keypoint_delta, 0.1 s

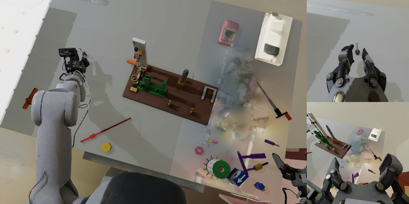R 465 711 -10, -12 26 96, 99 -2 13, 121. L -362 958 453, -4 37 93, 100 1 5, 23. Camera 1031, 0 98 21, 100 0 0

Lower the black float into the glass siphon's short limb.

L498504510495500499504500499
